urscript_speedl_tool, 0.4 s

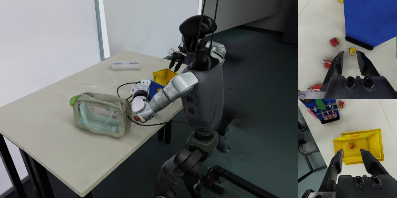R 143 636 1390, -44 86 -25, -50 0 86, 41. L -7 721 1179, 25 72 65, 93 0 -36, 29. Camera 760, 0 52 86, 100 0 0

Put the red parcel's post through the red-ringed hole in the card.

speedl(in_tool([0.003, 0.000, -0.001, 0.01, 0.00, 0.00]), a=5) # right
rq_move(128) # right
speedl(in_tool([0.036, -0.061, 0.006, 0.06, -0.31, -0.07]), a=5) # left
rq_move(165) # left
